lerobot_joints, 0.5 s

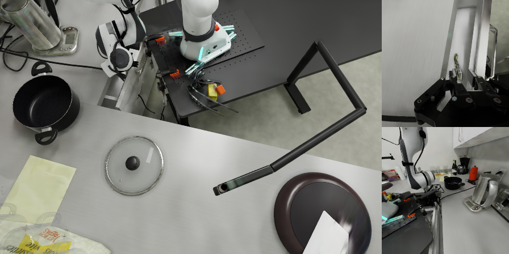R joints -13 34 3 -146 -100 143 31, -124 -324 -24, -56 0 -83, 43 85 -29, 30. Camera 639 -290 1005, -30 13 -95, 38 92 0
{"j1.pos": -13.0, "j2.pos": 33.8, "j3.pos": 3.5, "j4.pos": -145.6, "j5.pos": -99.7, "j6.pos": 143.3, "j7.pos": 31.0, "grip.pos": 34}

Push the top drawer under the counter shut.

{"j1.pos": -13.8, "j2.pos": 33.8, "j3.pos": 3.7, "j4.pos": -145.7, "j5.pos": -99.8, "j6.pos": 143.9, "j7.pos": 30.8, "grip.pos": 35}
